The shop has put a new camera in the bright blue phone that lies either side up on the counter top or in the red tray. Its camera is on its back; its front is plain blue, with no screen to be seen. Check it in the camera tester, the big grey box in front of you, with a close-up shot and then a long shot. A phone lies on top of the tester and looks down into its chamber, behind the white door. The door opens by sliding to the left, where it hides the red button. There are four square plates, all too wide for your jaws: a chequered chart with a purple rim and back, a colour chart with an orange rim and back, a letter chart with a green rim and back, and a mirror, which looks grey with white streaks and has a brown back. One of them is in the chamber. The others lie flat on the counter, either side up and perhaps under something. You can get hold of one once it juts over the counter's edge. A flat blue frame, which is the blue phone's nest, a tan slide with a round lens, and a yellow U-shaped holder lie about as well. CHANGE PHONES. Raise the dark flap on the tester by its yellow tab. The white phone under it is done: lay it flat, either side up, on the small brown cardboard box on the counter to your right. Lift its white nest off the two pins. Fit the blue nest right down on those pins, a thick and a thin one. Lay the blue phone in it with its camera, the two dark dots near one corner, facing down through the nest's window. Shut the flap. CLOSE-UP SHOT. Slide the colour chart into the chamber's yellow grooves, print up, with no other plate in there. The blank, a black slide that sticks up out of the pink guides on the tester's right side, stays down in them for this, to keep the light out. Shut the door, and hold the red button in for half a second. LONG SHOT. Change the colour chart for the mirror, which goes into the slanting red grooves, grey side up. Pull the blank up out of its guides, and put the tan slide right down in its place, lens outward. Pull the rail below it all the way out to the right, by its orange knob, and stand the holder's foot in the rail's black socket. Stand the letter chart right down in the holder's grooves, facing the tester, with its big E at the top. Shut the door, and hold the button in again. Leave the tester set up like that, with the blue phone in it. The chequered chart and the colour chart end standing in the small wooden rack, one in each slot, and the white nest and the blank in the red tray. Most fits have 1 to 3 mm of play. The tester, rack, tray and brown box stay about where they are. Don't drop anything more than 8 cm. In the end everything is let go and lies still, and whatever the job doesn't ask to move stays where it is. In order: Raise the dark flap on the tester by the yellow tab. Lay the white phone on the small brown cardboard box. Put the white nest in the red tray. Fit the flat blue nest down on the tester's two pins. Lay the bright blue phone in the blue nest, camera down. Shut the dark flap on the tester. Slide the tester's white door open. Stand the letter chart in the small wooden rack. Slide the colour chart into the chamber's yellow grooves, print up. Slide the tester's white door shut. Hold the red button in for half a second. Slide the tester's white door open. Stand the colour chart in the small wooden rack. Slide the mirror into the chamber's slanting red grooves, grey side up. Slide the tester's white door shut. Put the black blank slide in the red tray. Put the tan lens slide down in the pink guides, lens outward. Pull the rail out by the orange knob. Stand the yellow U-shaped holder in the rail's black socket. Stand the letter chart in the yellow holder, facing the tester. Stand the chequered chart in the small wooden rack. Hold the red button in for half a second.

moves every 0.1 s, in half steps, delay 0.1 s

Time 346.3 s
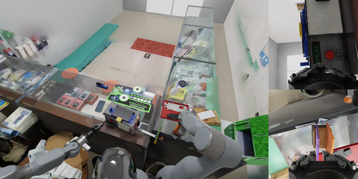C548 R596752379521593531418499557018e571619293 L447758395564511576490599494000e345700282

L512530502e509486553
L508520501e507484541
L506514501500500498500
L506514501
L508518499
